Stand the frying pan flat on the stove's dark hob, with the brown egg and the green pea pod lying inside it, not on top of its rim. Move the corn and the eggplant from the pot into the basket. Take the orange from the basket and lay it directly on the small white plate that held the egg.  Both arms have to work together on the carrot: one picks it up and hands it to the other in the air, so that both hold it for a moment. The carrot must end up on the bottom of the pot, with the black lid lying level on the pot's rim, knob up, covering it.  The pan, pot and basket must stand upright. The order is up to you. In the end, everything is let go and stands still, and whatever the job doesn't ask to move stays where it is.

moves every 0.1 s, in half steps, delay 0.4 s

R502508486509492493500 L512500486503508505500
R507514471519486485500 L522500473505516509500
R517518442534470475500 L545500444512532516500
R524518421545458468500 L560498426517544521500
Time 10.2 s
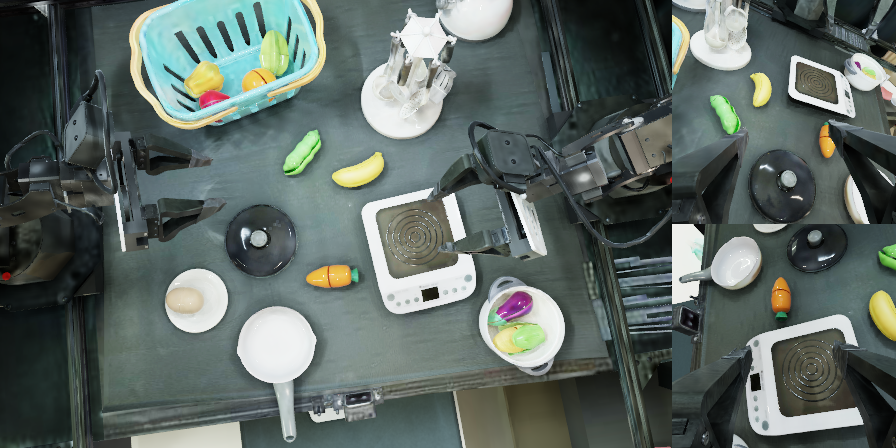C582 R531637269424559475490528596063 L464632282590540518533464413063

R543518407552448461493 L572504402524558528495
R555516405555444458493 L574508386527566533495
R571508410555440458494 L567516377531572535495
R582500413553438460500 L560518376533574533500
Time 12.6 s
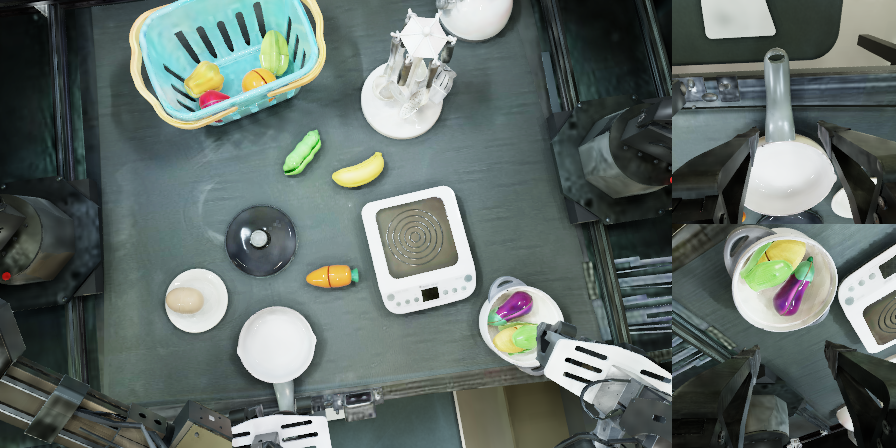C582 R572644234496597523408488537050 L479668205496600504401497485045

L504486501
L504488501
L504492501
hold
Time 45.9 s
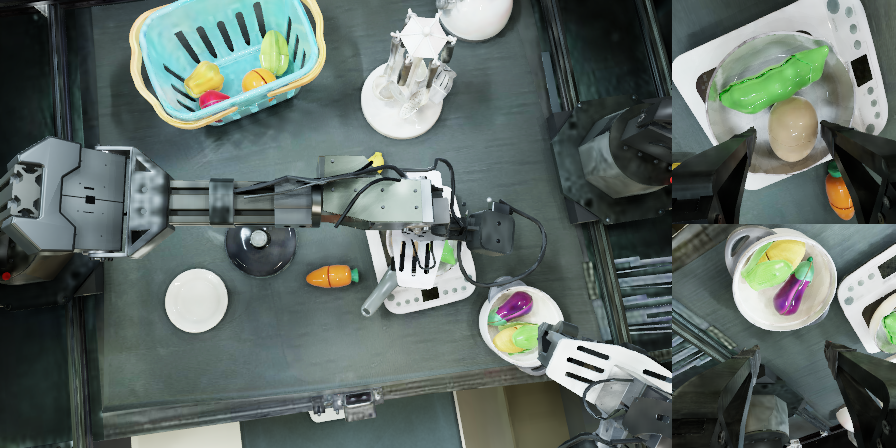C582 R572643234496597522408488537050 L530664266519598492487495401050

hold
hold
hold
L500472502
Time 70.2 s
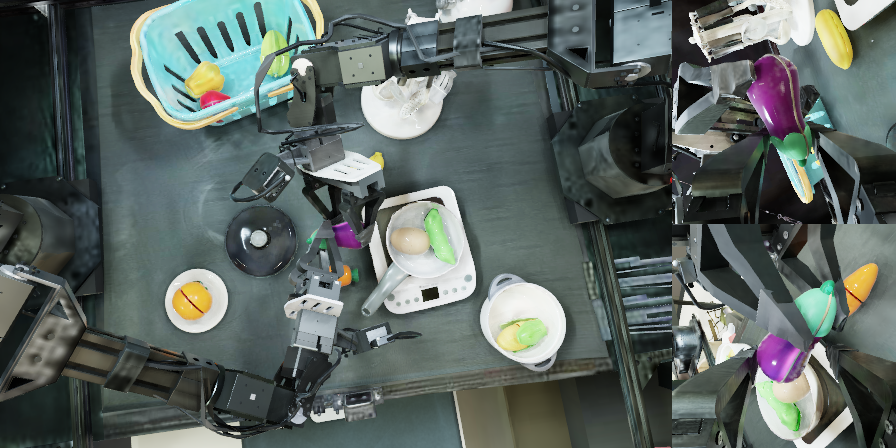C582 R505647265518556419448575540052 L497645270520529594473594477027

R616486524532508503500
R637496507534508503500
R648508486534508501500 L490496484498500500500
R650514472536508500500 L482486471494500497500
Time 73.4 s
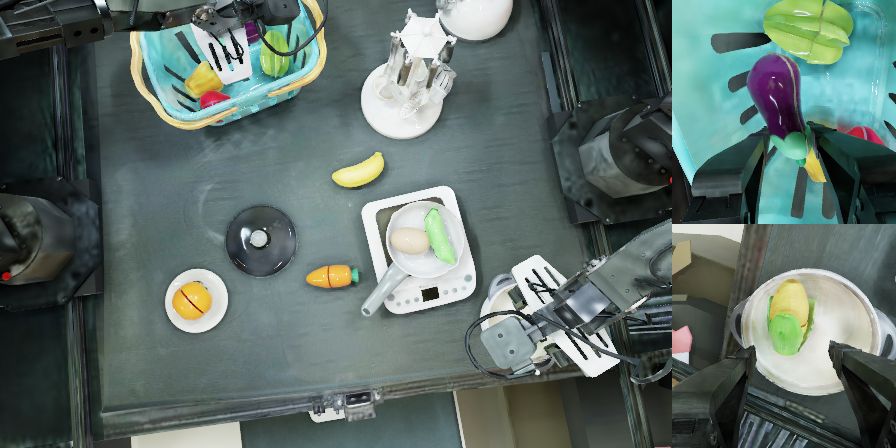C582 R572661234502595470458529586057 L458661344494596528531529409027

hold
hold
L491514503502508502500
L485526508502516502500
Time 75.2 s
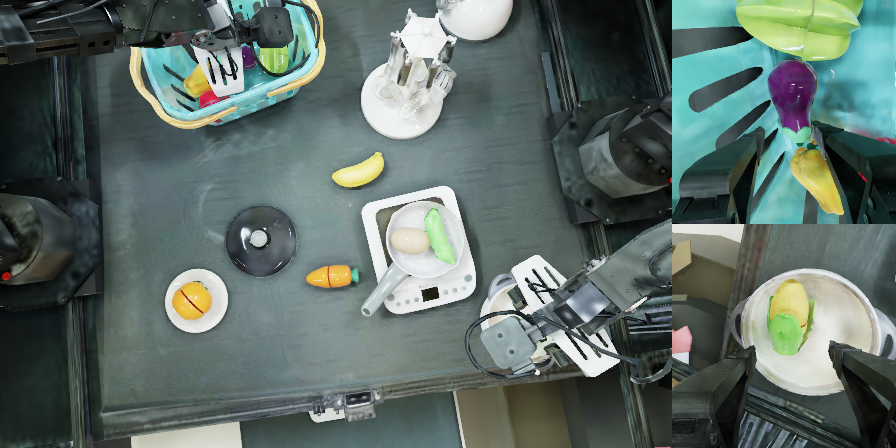C582 R572661234502595470458529586057 L454671345494595529521530407036

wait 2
R498510498496498489500 L511468496503502496500
R493520493489496480500 L519434493505502493500
R495530495491500478500 L520402487505502493500
R499532494493502483500 L521384485503504492500
R506530485495500491500 L515366478503504494500
R509530481496498497500 L512350476
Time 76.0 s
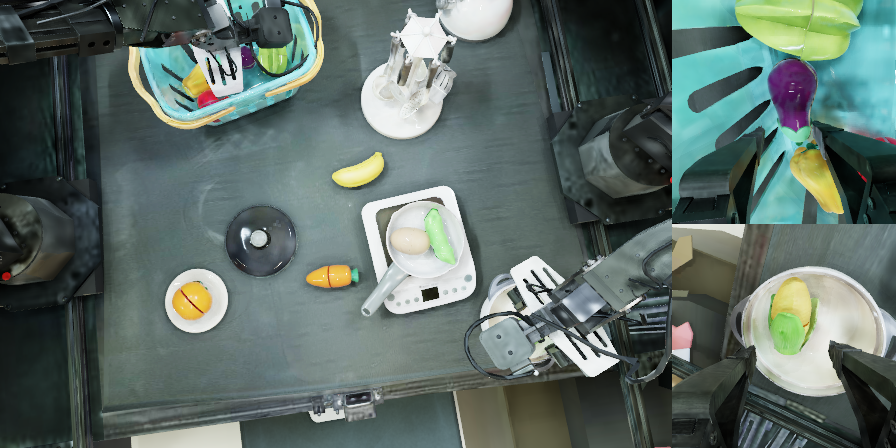C582 R572664234509594468457532584057 L453669345493595529522530407036

R509532483 L507364442501502496500
R513532484 L502388407498502500500
R507522491 L503428377498502500505
R505512497 L503456361500502498505
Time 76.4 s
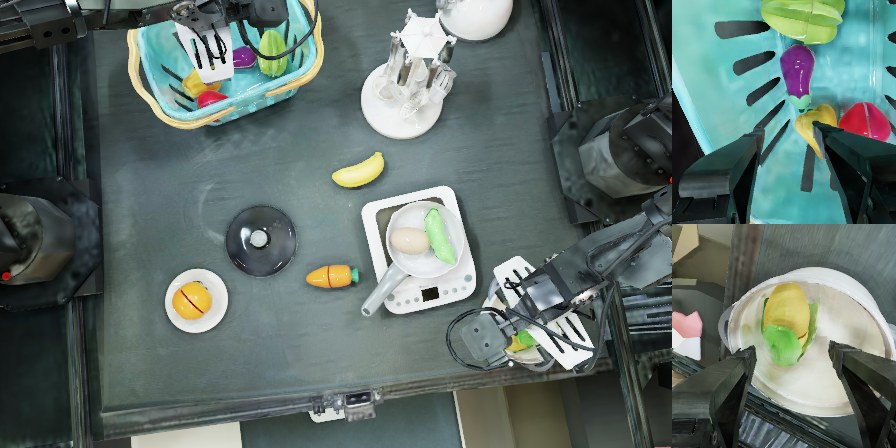C582 R572670233516593466461538584057 L454648341494595530522531407036

R506508501 L498482352500504500507
R506508501 L495492349500504502505
R506508501 L493492347500504500506
R506508501 L493490349
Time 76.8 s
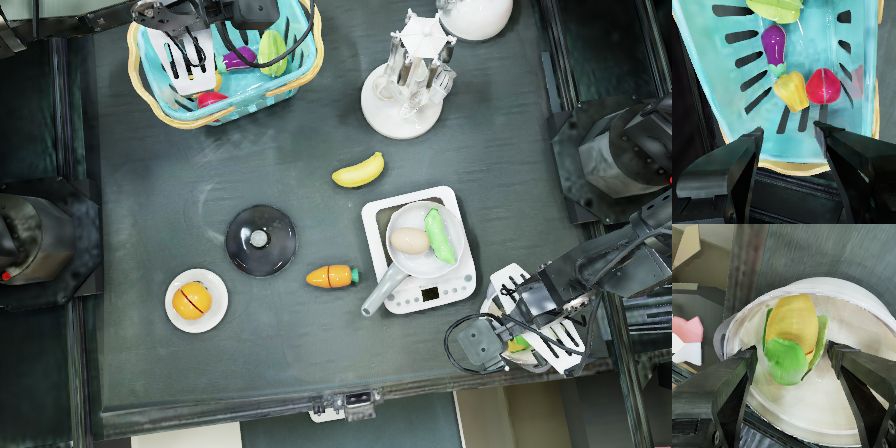C582 R573673231515592465461539584055 L454634323494595529522530407041

R506506501 L494490357500504500505
R506506501 L493492363
R506508503 L494494394
R506506501 L494496420
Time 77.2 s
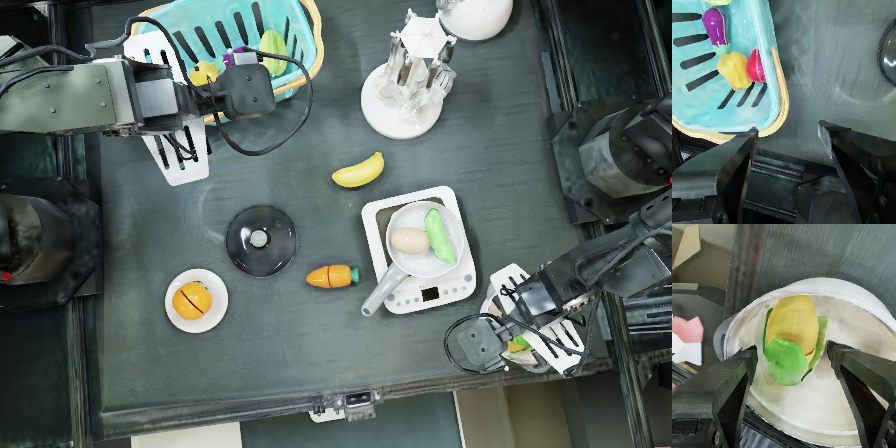C582 R573673231515592465461539584055 L453632297494595530522530407048

R506506501 L498496457
R506506501 L501496482
R506508501 L503498492
R506506501 L503498494
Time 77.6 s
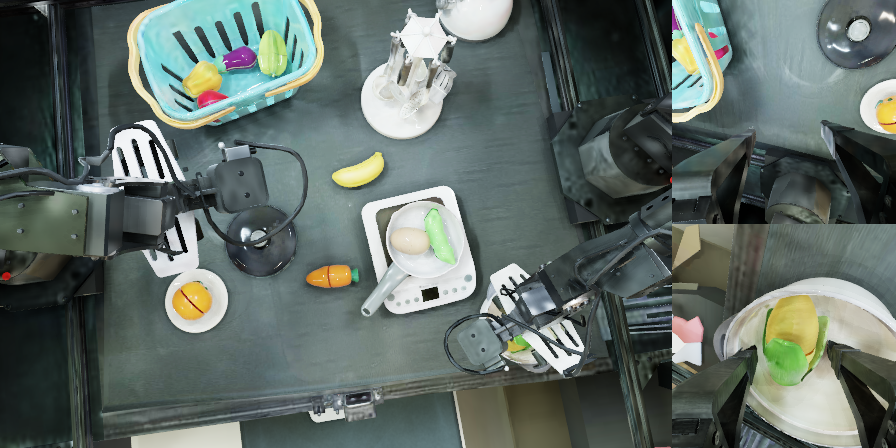C582 R573673231515592465461539584055 L452631277494595530521530407051

R506506501 L503498496
R506506501 L505498495
R506508501 L505498497
R506506501
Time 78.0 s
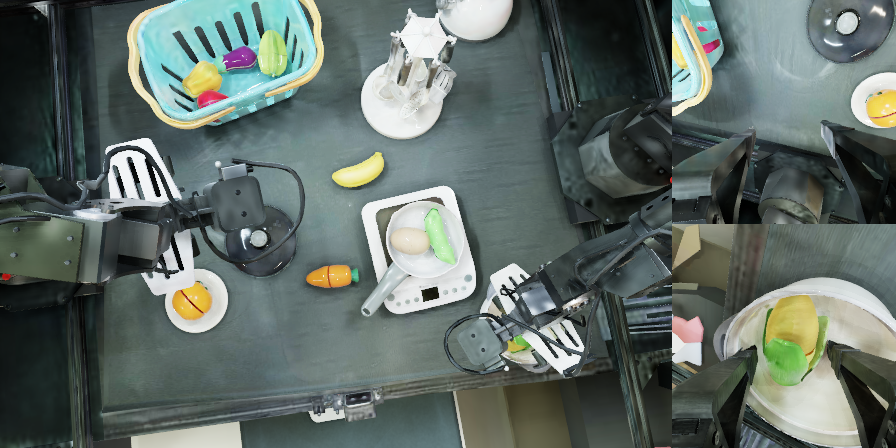C582 R573673231515592465461539584055 L452631275493595530521530407051

R506506501
R506506501
R506508501
R506508501502498500460
R506506501502498500460
R504502501500498500460
R506502499500498500460
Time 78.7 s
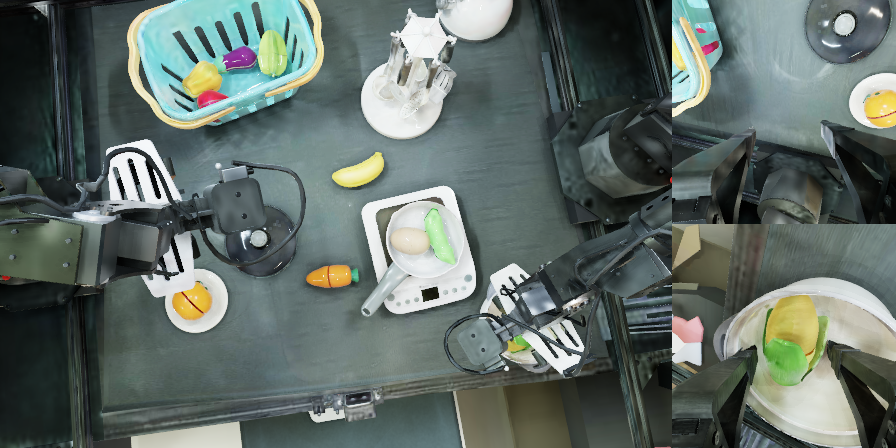C582 R573673231515592465461539584055 L452631275494595529521530407051

R506502501500498500460
R500500500500500500490
hold
hold
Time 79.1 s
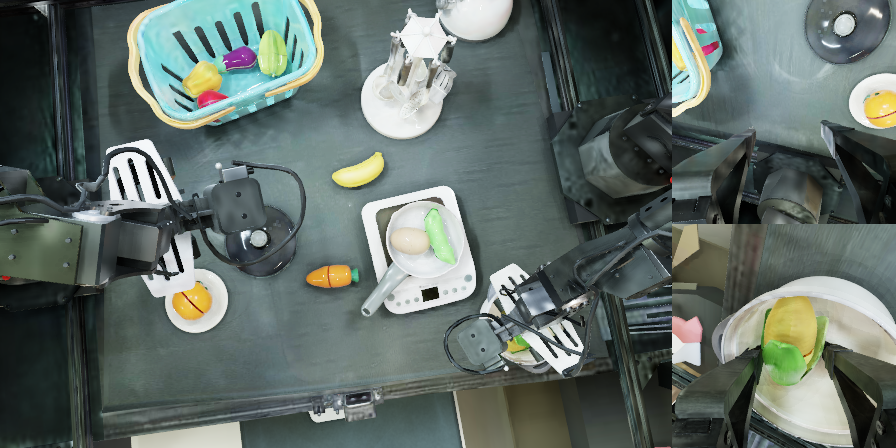C582 R573673231515592465461538584045 L452631275494595529521530407051

hold
R490468500497500504506
R484438500495502505500
R481402503495496509500
R477382503496490514500
R485360506499478518500
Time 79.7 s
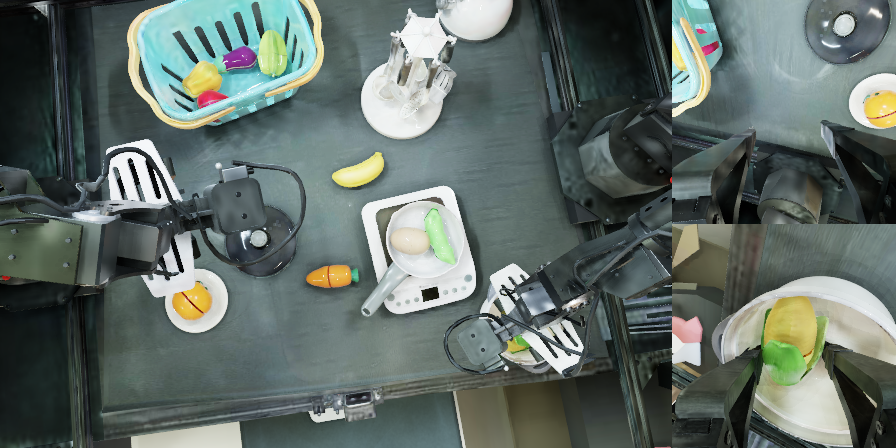C582 R573673231515593465460538584045 L452631275494595529521530407051

R489342506503472523500
R490334511505468523500
R492334511507466523500
R479346533509464524500
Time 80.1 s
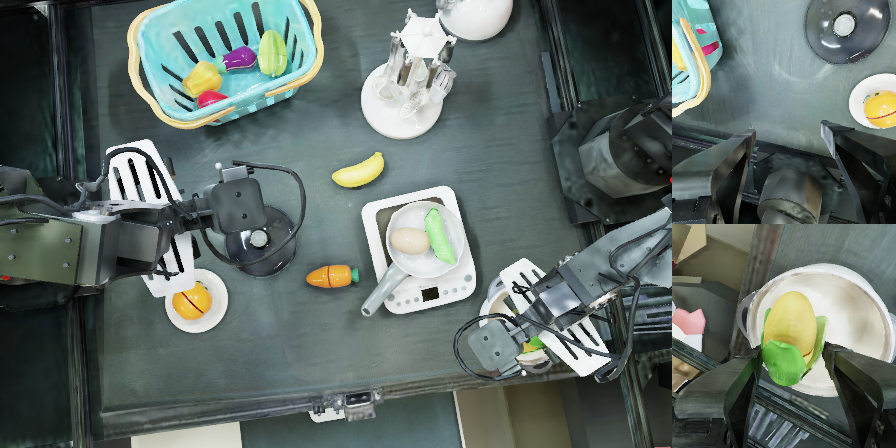C582 R572657233513593466453536581045 L452631275494595529521530407051

R463358555509462524500
R440404590509462524500
R420444615509466522500
R410472628509470520500
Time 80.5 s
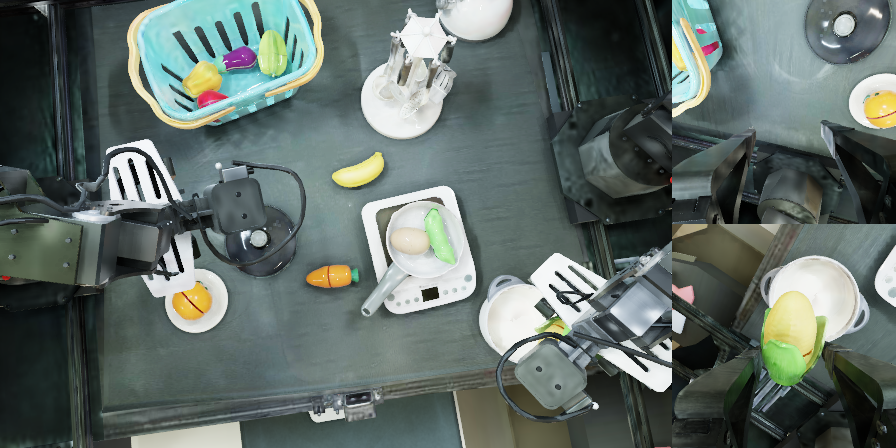C582 R571631236509596474434525571045 L452631275494595529521530407051

R409482630509470520500
R411486630509470518500
R412490628509470518500
R404492627510472516500
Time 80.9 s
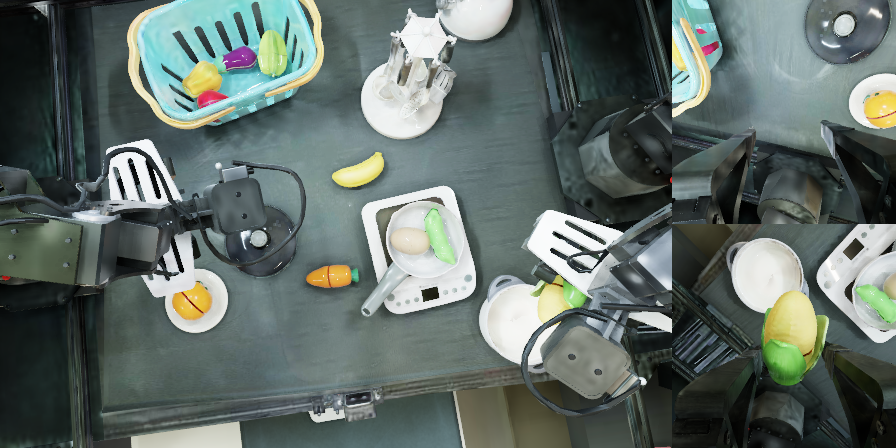C582 R559621255504598483416512552045 L452631275494595529521530407051

R400494622510470516500
R393494619512470516500
R387494614514470516500
R378494607514468514500
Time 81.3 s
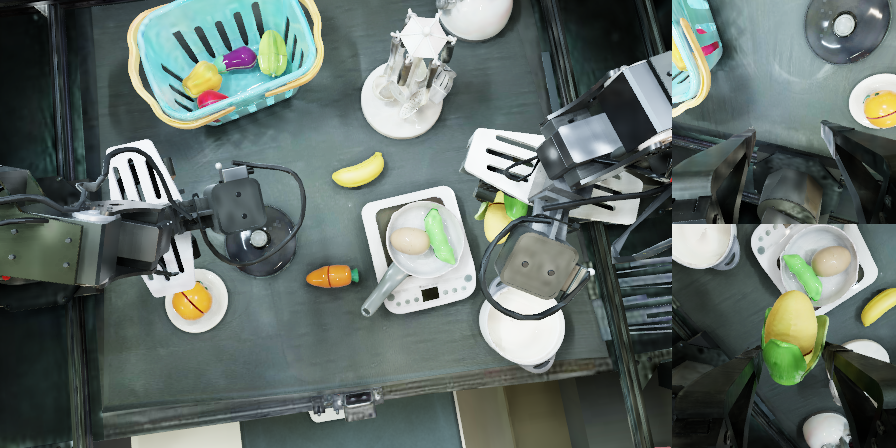C582 R544621277498599489406502533045 L452631275494595529521530407051

R375494604514468514500
R368492595514470514500
R365492591516470515500
R362490584516470515500
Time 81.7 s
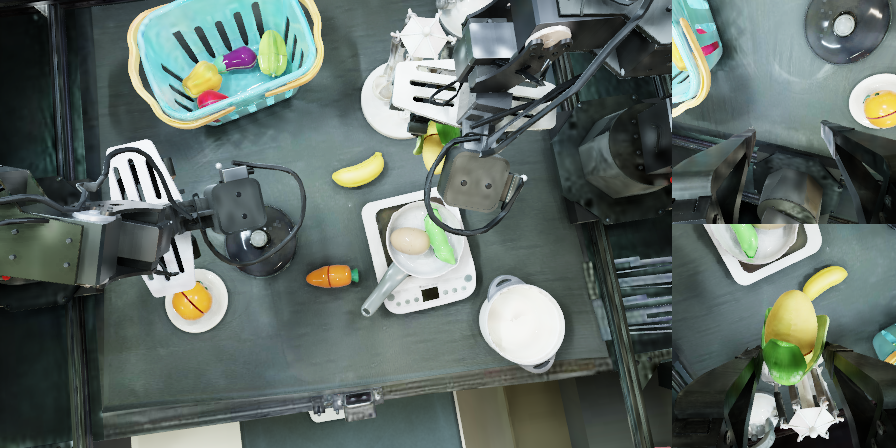C582 R525622297493600496401493511045 L452631275494595529521530407051

R360488582516470513500
R362486582516470513500
R362484582518470513500
R372504580519470511500
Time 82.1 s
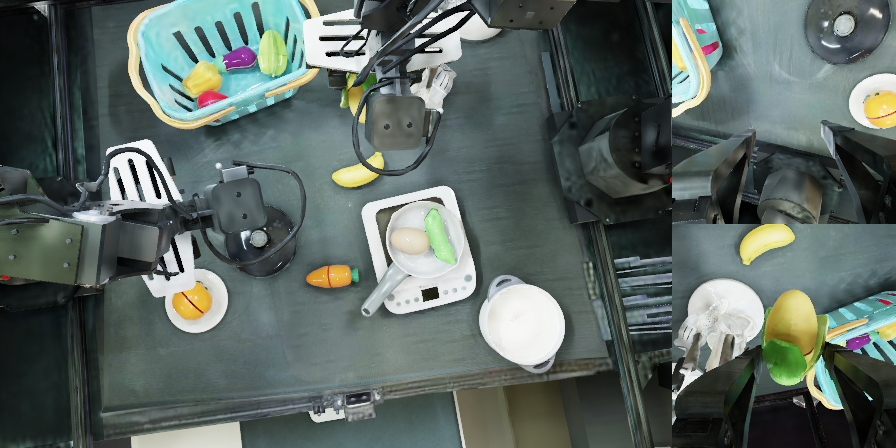C582 R502624313487599502401488489046 L452631275494595529521530407051

R377522576521470511500
R414564558513482510500
R447594540507494509500
R470604524503500509500
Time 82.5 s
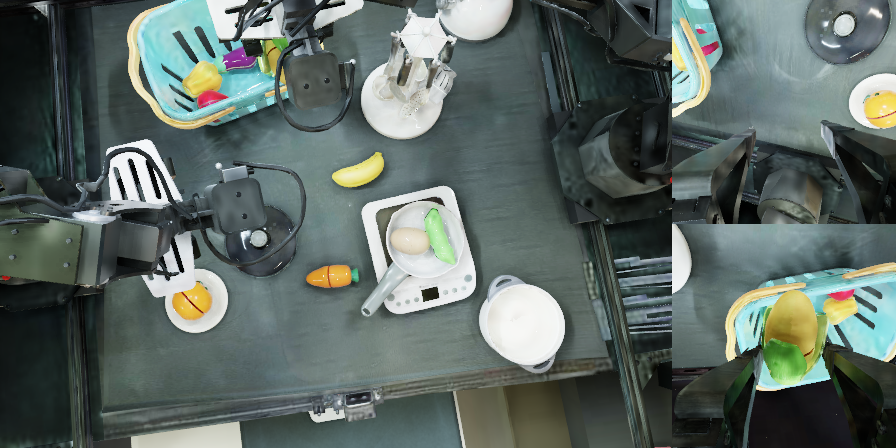C582 R477627326482598509407486467046 L452631275494595529521530407051

R486614512
R495588509
R498560510
R499522508
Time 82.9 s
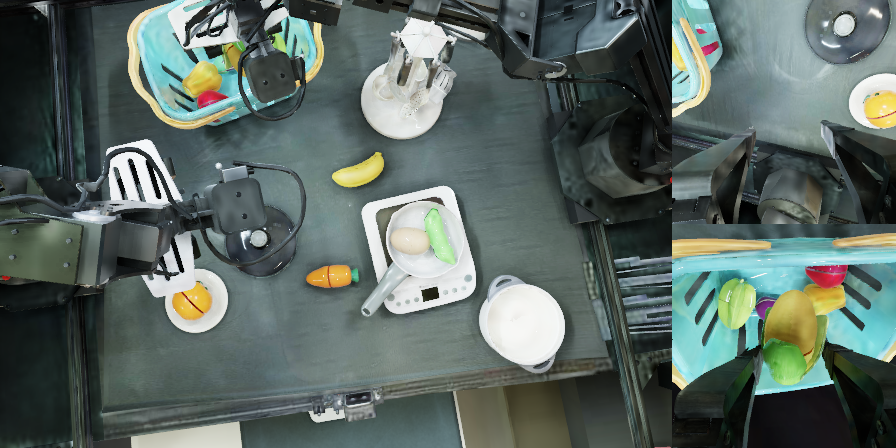C582 R465645333479597512410485458046 L452631275494595529521530407051

R499496508
R499482504
R499480506
R499480504
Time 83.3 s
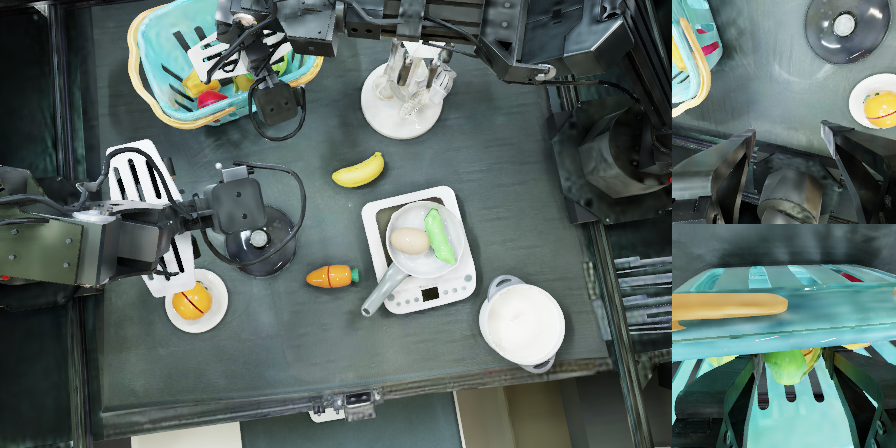C582 R464661333478597512411485457046 L452631275494595529521530407051

R499480504
R499478504
R499480504
R499482504
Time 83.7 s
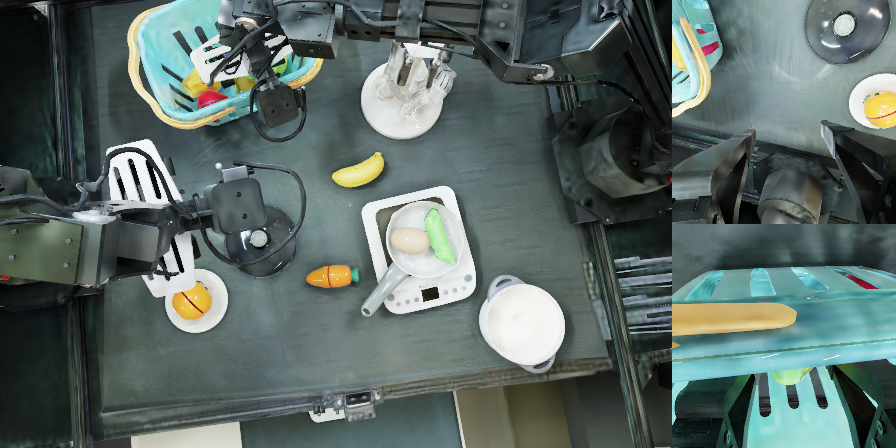C582 R464662333478597513411485457046 L452631275494595529521530407051

R498480502
R498484502
R498490502
R500496502
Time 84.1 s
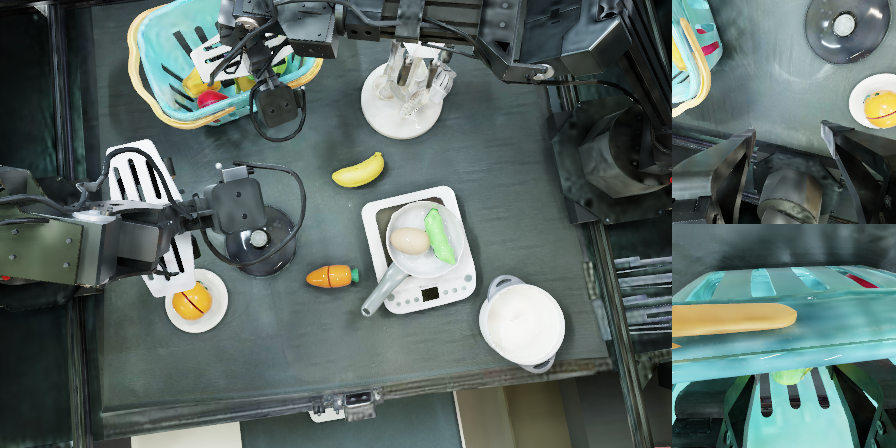C582 R464661334478597513410485458046 L452631275494595529521530407051

R500496502
hold
hold
hold
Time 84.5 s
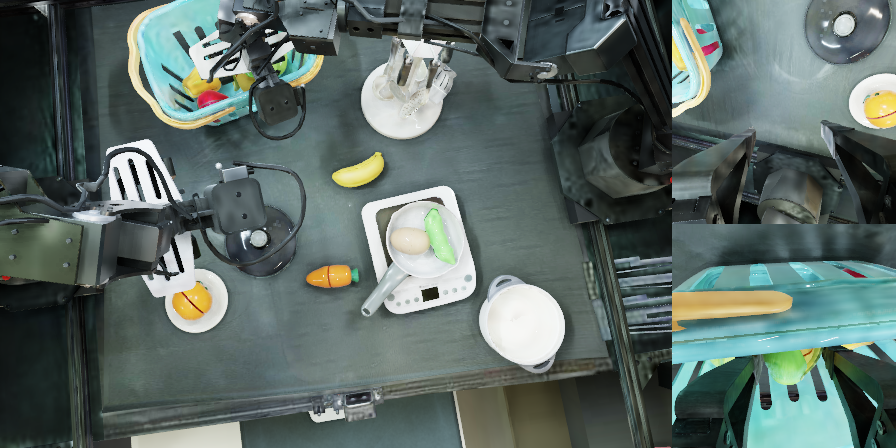C582 R464660334477597513410485458046 L452631275494595529521530407051

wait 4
R496514501500498502500
R490528502499494506500
R490538502497494504500
R493542505
R495546503
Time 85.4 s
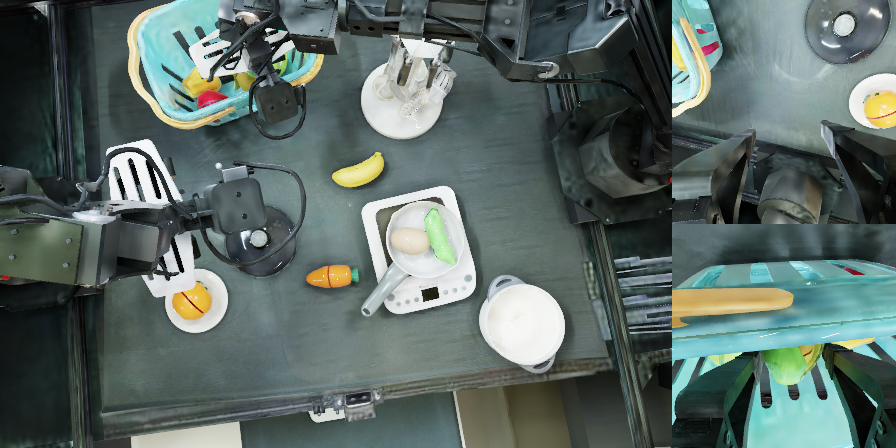C582 R464660334477596513411484458046 L452631275494595529521530407051

R498556502
R498546500500496498500
R502538500
R504532499501498496514
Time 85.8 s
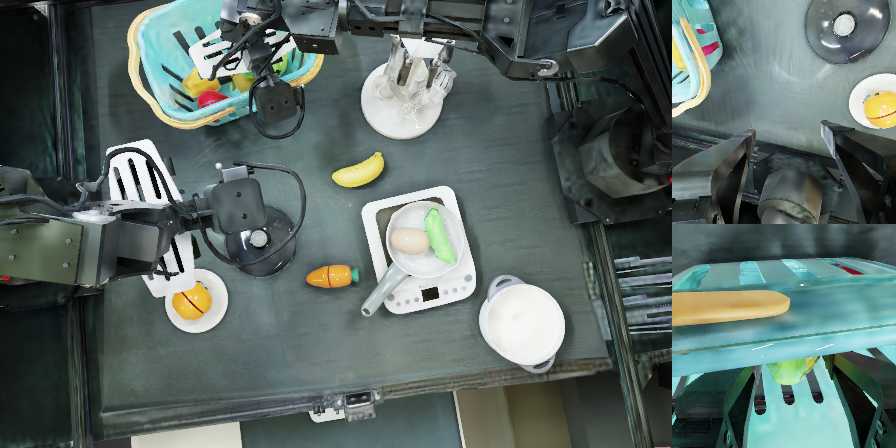C582 R462662334473596511412480457046 L452631275494595529521530407051

R504526499499498494510
R504524499499498494505
R502524500
R500516500
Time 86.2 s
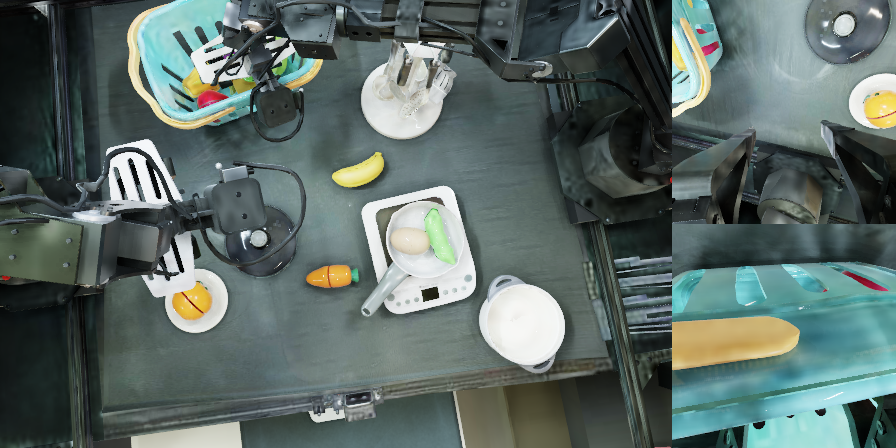C582 R461665334472595511412479456050 L452631275494595529521530407051

R498508502
hold
hold
hold
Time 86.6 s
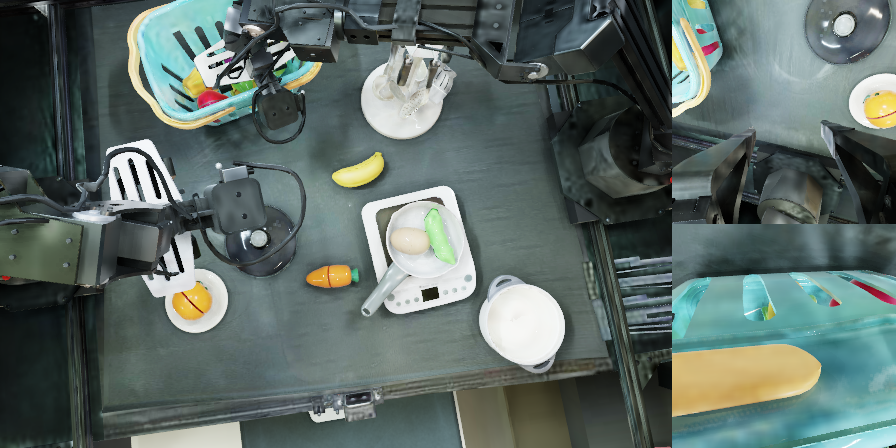C582 R462668334474596511412482456056 L452631275494595529521530407051

hold
hold
R502478500 L517506495496500501500
R505460497 L532516489491502503500
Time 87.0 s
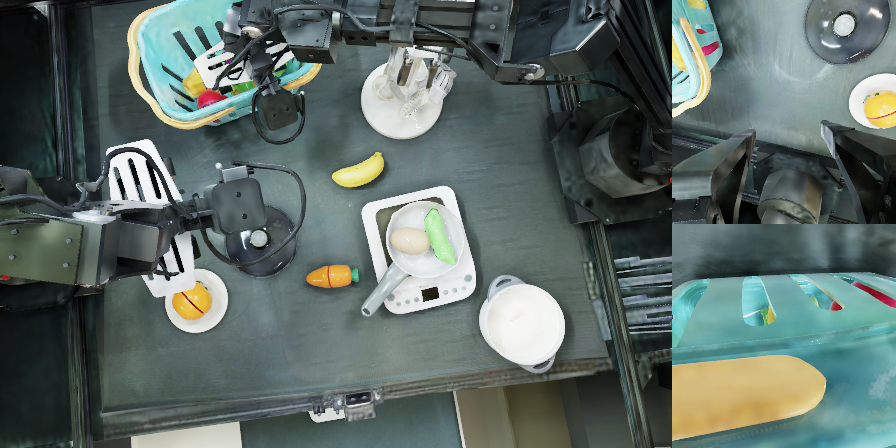C582 R462668334475596511412482456056 L452631275494595529521530407051

R514432498 L564530479484504502500
R522404499 L587542475480504501500
R536384503501500506500 L606552472476504500500
R553384508 L616556467472504500500
R551408510 L621558466470506499500
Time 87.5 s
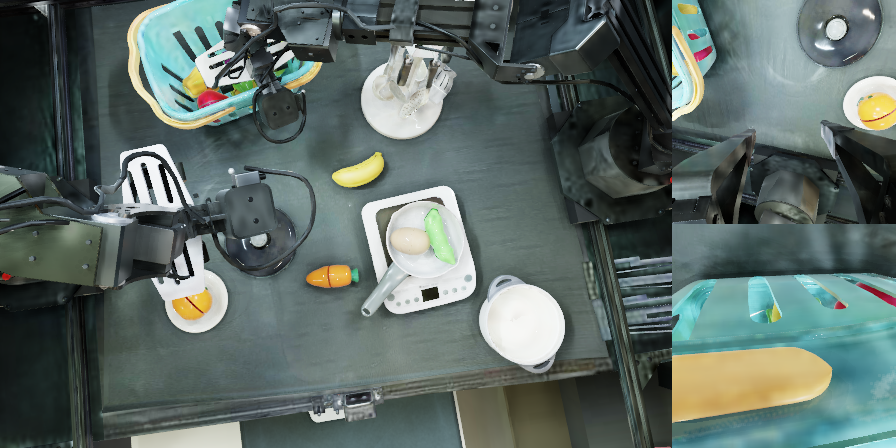C582 R463667334477597510412483456056 L457634272493596525518526405051

R543428507 L623556464470506499500
R528460502 L623556464470504499500
R515480496 L621554464472504498500
R509490495 L604560465472504498500
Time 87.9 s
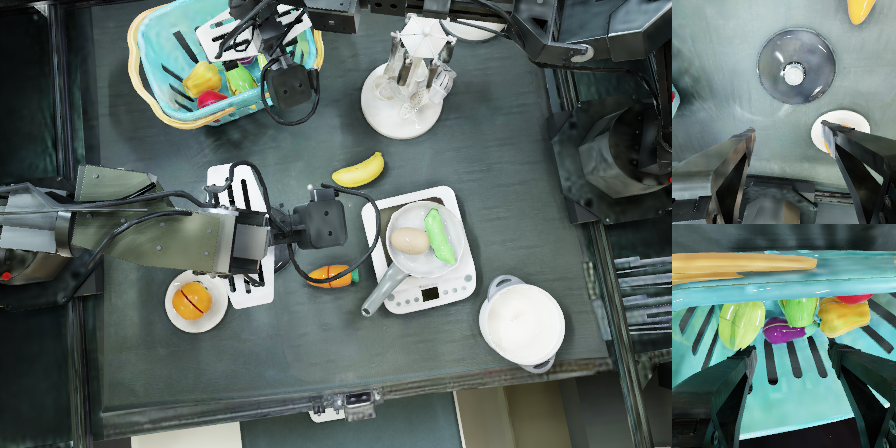C582 R470648336474596511412481456056 L476644266492599510514511402051

R507492495 L590562467472506498500
R507490495 L558550477476504498500
R507490495 L530538486480502497500
R505490497 L515514496488500496500
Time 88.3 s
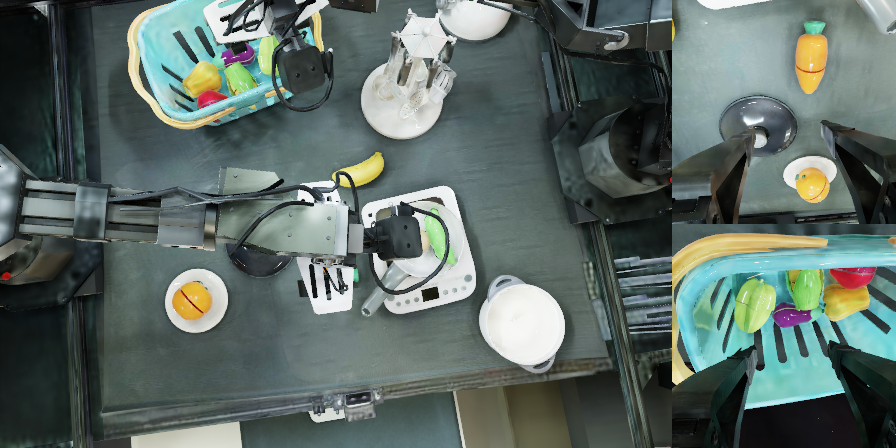C582 R472645337474596511412481456056 L497656259491599494511495401051

R503496496 L510498500493500495500
L506492501
L506488501
L504488501
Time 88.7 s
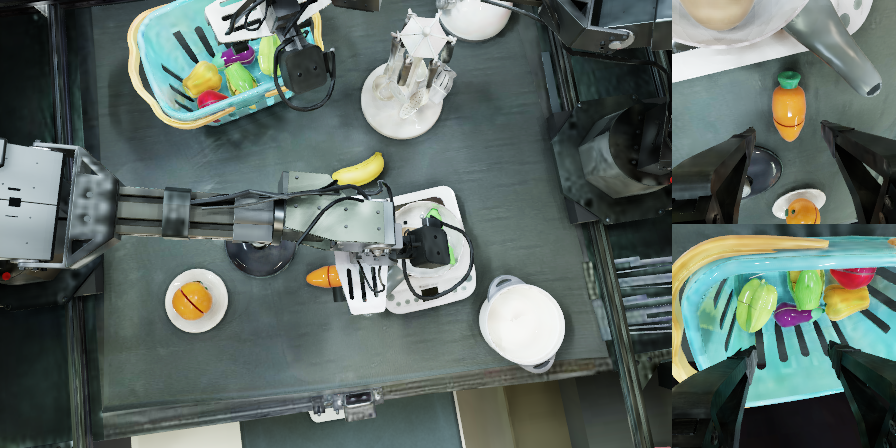C582 R473644336474596511412481456056 L503665256490598483509484402051

L504490503
L506490503
L504490503
L502492500
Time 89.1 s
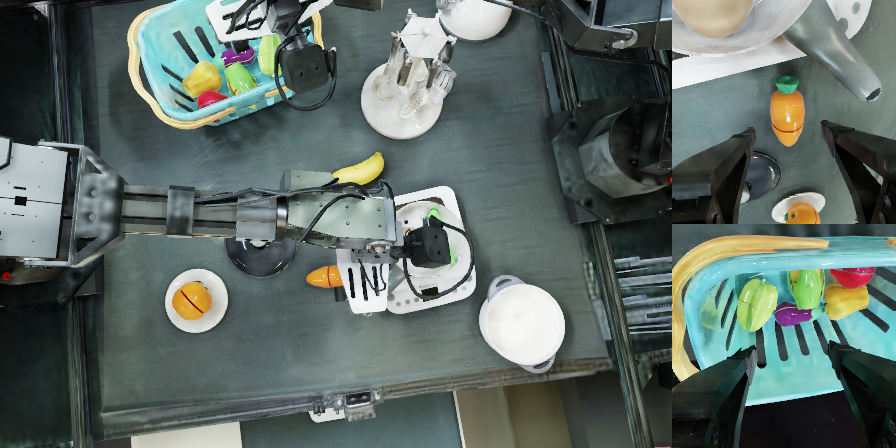C582 R473644336474596511412481456056 L504665255490598482508482402051

L502490498
L502492498
L502492500
L502494500
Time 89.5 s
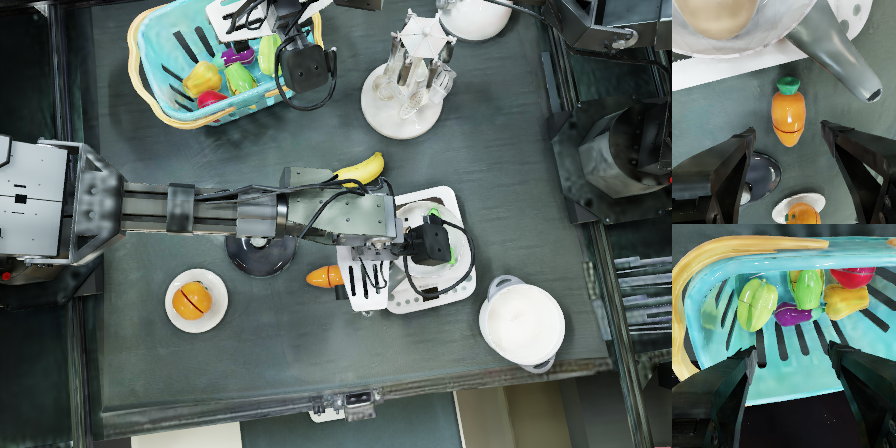C582 R473644336474596511412481456056 L504665256490598481508482402051

hold
hold
hold
hold
L500520490500504502500
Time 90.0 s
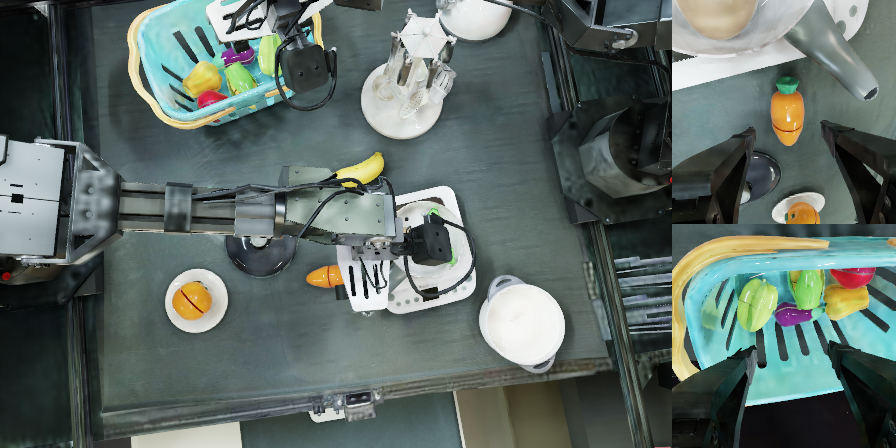C582 R473644336474596511412481456056 L504664256491598481508482402051

L497544481501508504500
L493558477501508504500
L491568478501506504500
L485568479501504506500
L482568483501502508500
L487544494499500506500
L488524500
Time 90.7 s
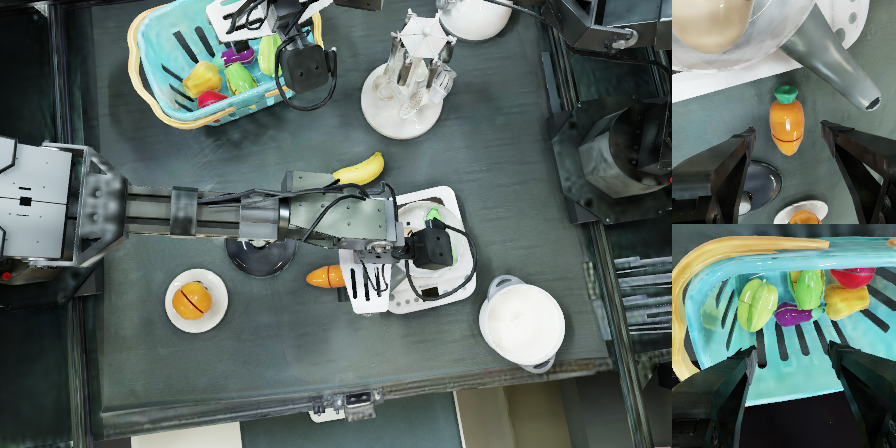C582 R473644336474596511412481456056 L505669254493598481506482402051

L490516500
L490516498
L490516498
L490516498
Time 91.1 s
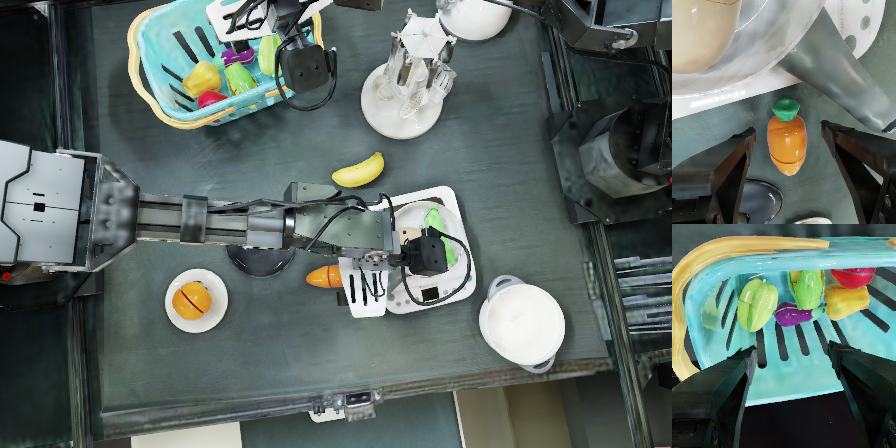C582 R473644336474596511412481456056 L505674253493598481505481402051

L490518498
L490518498
L492512499
L494508499
L496504497
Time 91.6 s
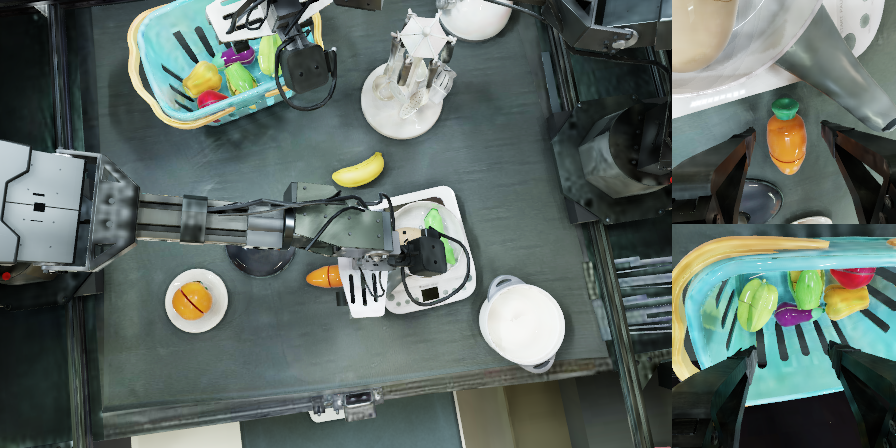C582 R473644336474596511412481456056 L505674253492598481505481402051

L498504498
hold
hold
hold
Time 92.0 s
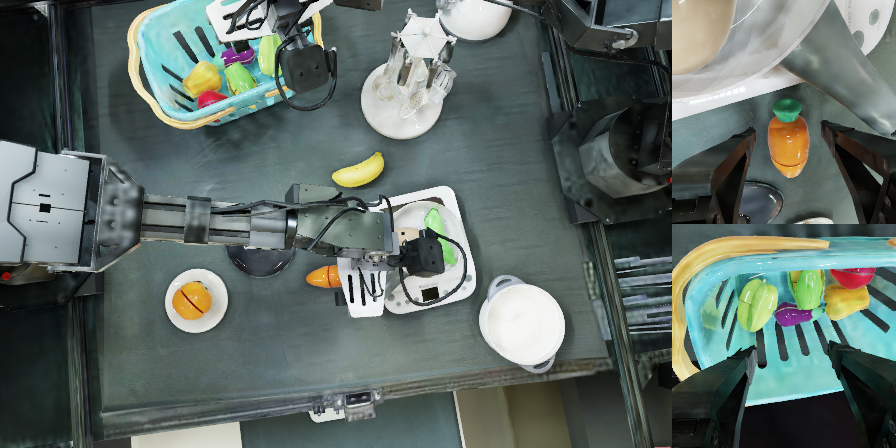C582 R473644336474596511412481456056 L504675253490598481506482402051

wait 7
L500498502500500498460
L500500502500500498460
L500498500500500498462
L500498500500500498467
L500496500500500498467
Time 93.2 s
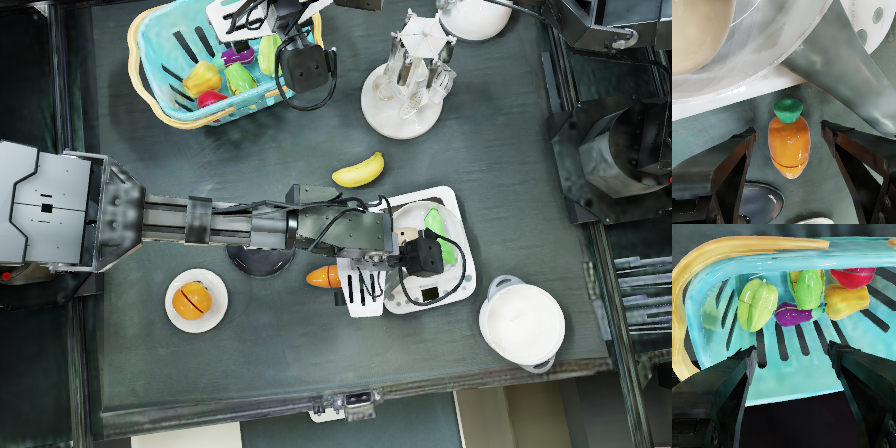C582 R473644336474596511412481456056 L504676253490598481506482402038

L502496500500500498467
L502496500
hold
hold
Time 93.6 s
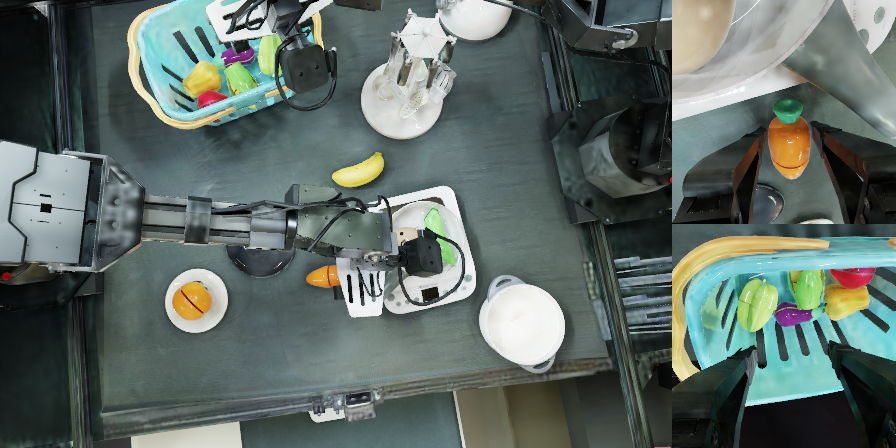C582 R473644336474596511412481456056 L504676253490598481506482402034

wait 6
R500490498486512498500 L506470503
R501482496472524498500 L510446503501500496490
R504474484451546490500 L509424505515502494490
R508478475434560484500 L509418507529506492490
R516480446427566475500 L500418514554510494490
R520478422424566470500 L495418519572512493490
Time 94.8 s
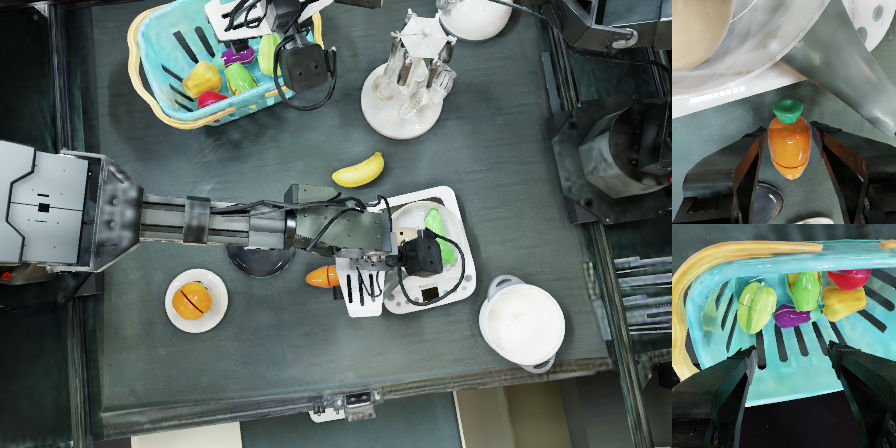C582 R473640335474596506410478462056 L503673253490598481505482402034

R522484406425564462500 L492422527584514495490
R521488400425562458500 L492422537589514498490
R523490404429558451500 L491422543591512500490
R524492411430556445500 L489424547591510500490
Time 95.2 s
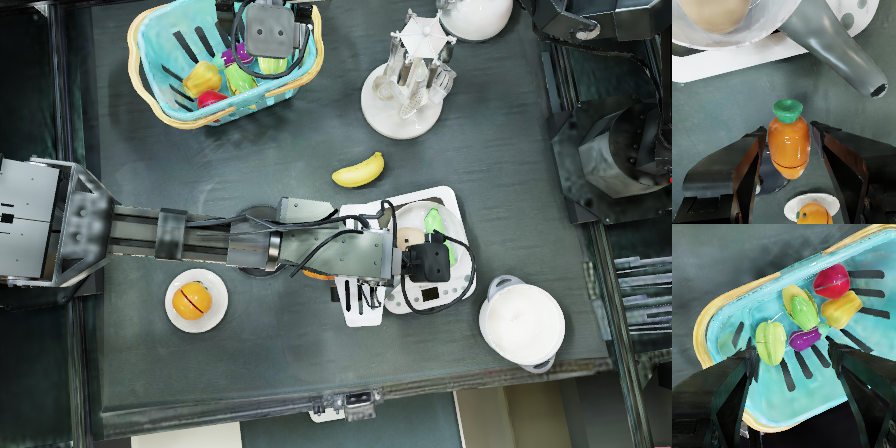C582 R476634327482595474402484511056 L502661257492599509501510400034

R525496413429552436500 L489424547591508500490
R524496413429550433500 L489424543593508502490
R524496411432544427500 L488428541590506504490
R524492411433538423500 L489434535586504505490
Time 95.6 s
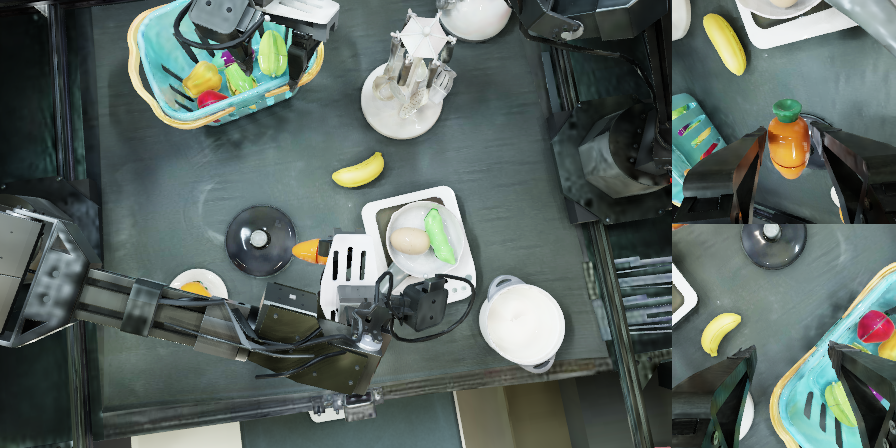C582 R480630310490580442415523547056 L500647264496581559493558419034

R524490413437530422500 L492448527570504503490
R523490417441524424500 L493462519554502502490
R517492430453514440500 L497484510532502501490
R512496445465508454500 L500496502516500498490
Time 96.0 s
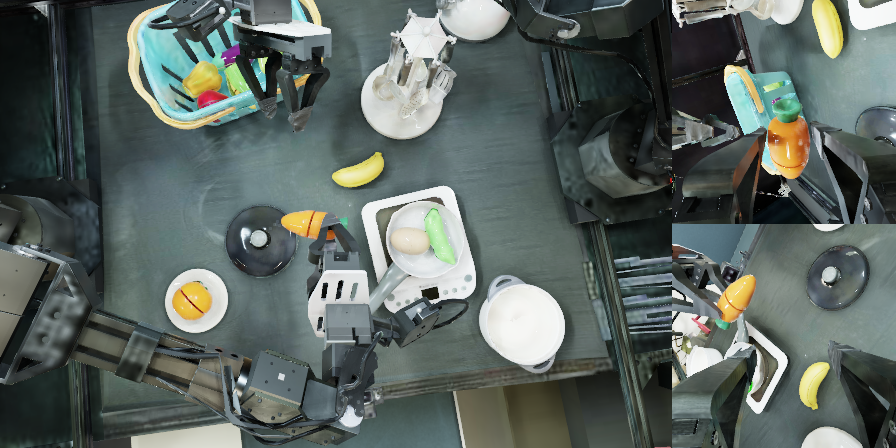C582 R485627295497554416453573549056 L498633271499541591488591459034

R507500467478502474500 L502504498508500499490
R502504484488500488500 L503506496506500499490
R501508492493498495500 L501506496506500499490
R501510494 L503506494506500499490
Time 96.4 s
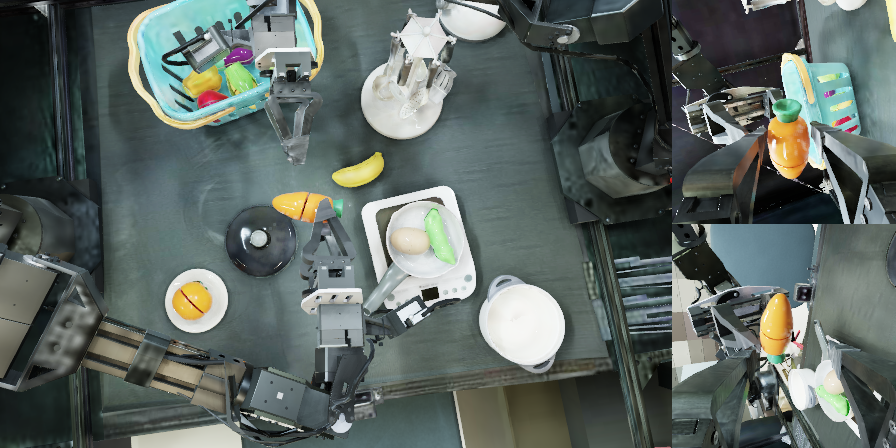C582 R488624283501529404491595529056 L497627274500521598487597479033

R501510494 L500506498
R499510494
R499510496
R501508496
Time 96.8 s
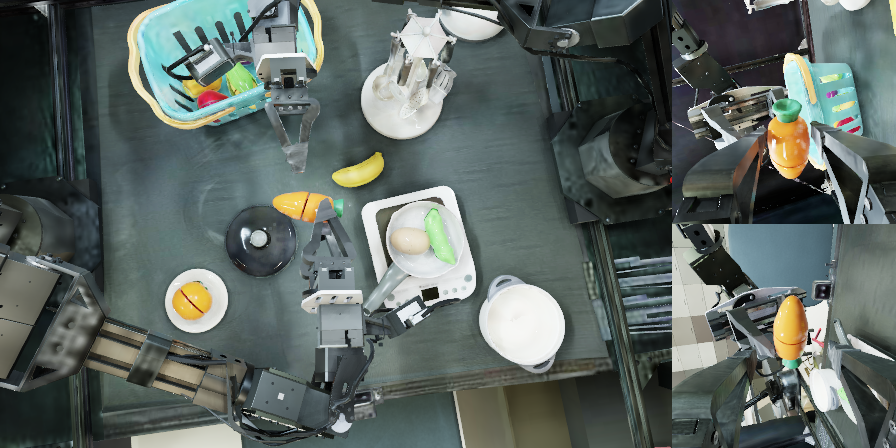C582 R489623282502526403495597526056 L497628273500519598487597481033

R500504498
hold
hold
hold
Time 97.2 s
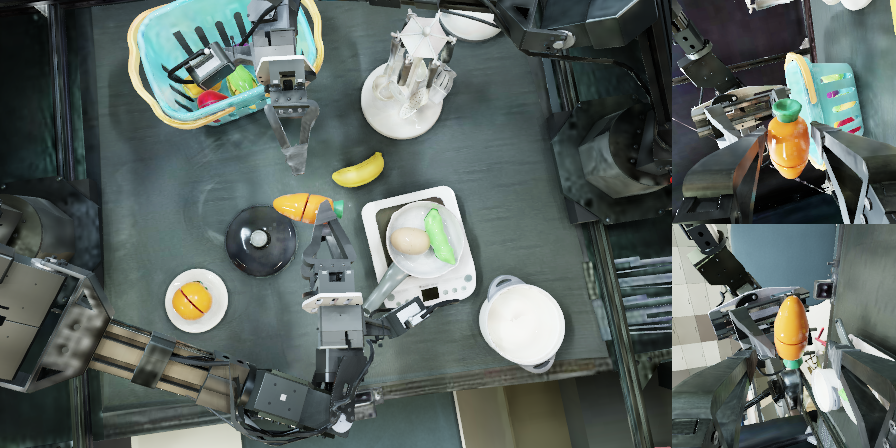C582 R489624281503524403496597524056 L497628273499518598487597482033

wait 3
R499496482500502502500
R499492465
R499492453
R502486450501500508500
R501484454501500508500
R502486458501502508500
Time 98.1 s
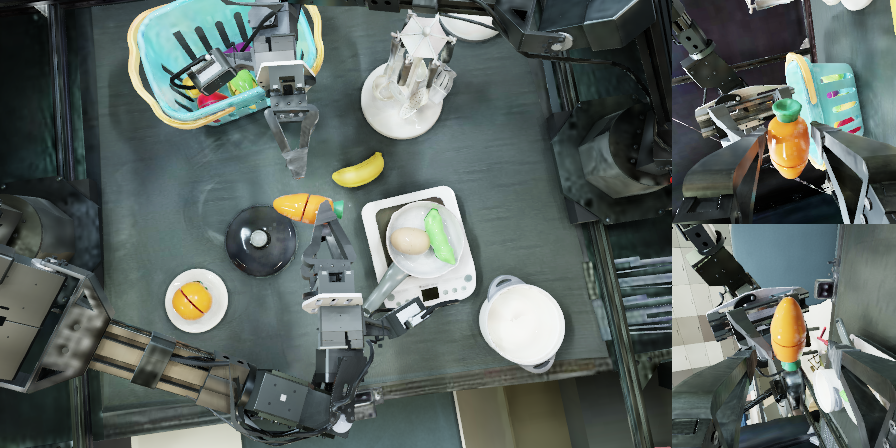C582 R488626279503523403499597523056 L497628273500518598487597482033

R502492476501502506500
R499496492501500504500
R498492500
R497488504
